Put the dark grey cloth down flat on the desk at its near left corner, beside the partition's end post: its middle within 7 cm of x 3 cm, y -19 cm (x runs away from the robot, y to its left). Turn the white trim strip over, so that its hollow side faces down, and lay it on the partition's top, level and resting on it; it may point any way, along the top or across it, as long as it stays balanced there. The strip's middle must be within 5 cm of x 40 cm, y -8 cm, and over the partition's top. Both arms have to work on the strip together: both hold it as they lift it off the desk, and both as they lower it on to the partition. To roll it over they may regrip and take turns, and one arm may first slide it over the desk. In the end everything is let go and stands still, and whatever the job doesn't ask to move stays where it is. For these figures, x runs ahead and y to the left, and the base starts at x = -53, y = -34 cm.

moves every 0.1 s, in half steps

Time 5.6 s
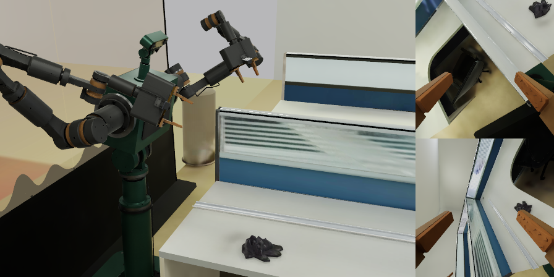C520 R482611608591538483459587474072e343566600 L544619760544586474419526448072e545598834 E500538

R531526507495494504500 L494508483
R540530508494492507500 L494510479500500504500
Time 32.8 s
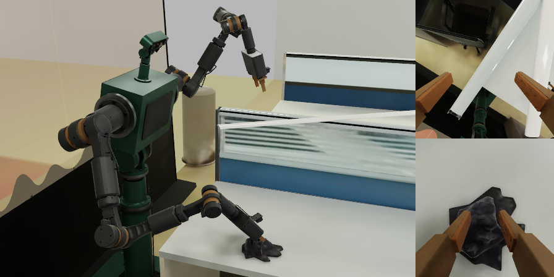C520 R542724615561574529544500410030e428701582 L554626746528596508524501403072e518562815 E500538

R504540505
R501528502
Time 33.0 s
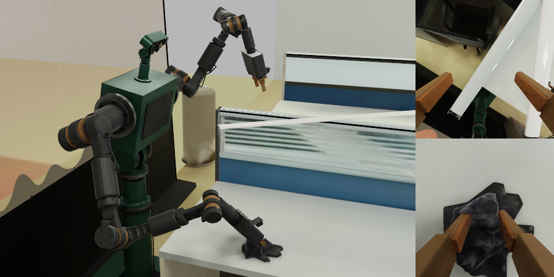C520 R543727615561574529544500410029e428702583 L554626746528596508524501403072e518562815 E500538

R500522500
R500516500
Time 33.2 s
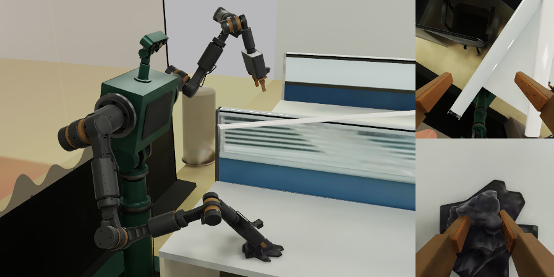C520 R543729615561573529544499410029e427703583 L554626746528596508524501403072e518562815 E500538

R498512501
R497506510
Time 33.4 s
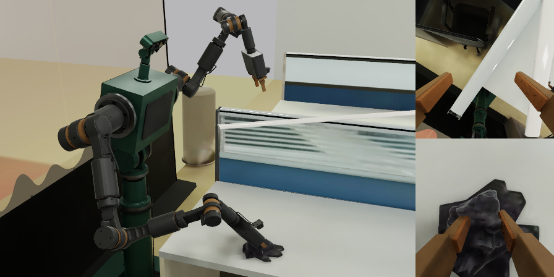C520 R543729615562573529544499410029e427703584 L554626746528596508524501403072e518562815 E500538

R496504519
R494504534
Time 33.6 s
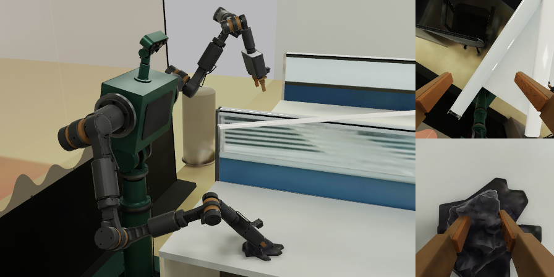C520 R543729617562573529544499410029e427704585 L554626746528596508524501403072e518562815 E500538

R490504547
R488502564500498500500
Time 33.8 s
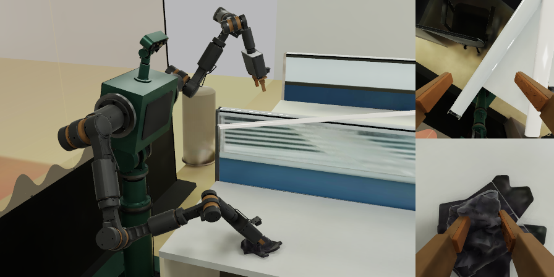C520 R542729621562573529543499410029e427705586 L554626746528596508524501403072e518562815 E500538

R486502576
R485502589
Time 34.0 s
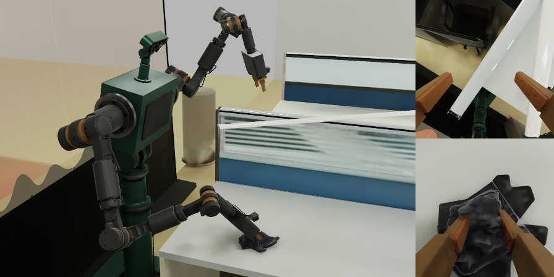C520 R541730631562573529544499410029e427707591 L554626746528596508524501403072e518562815 E500538

R484502596501498497500
R481502602
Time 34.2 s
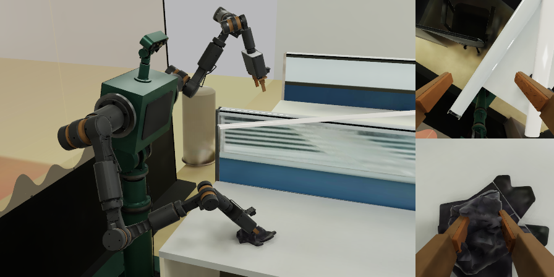C520 R539730641562572529544499410029e428709596 L554626746528596508524501403072e518562815 E500538

R481502600
R482502599
